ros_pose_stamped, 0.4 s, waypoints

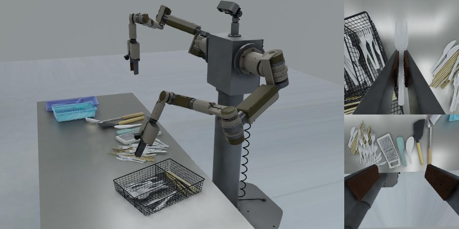R 426 -388 382, -1 -1 -100, -4 -100 1, 84. L 560 156 114, 42 -3 -91, -6 -100 1, 7. Camera 952 1671 878, -33 -88 -34, -94 35 0
right_pose: {position: {x: 0.4258, y: -0.3877, z: 0.3820}, orientation: {x: 1.000, y: -0.019, z: -0.005, w: 0.006}}
right_gripper: {position: 0.0840}
left_pose: {position: {x: 0.5601, y: 0.1558, z: 0.1144}, orientation: {x: 0.976, y: -0.029, z: 0.217, w: 0.011}}
left_gripper: {position: 0.0073}

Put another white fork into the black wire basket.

right_pose: {position: {x: 0.4259, y: -0.3877, z: 0.3820}, orientation: {x: 1.000, y: -0.019, z: -0.006, w: 0.006}}
left_pose: {position: {x: 0.5574, y: 0.2990, z: 0.1135}, orientation: {x: 0.968, y: 0.124, z: 0.216, w: -0.026}}
left_gripper: {position: 0.0050}
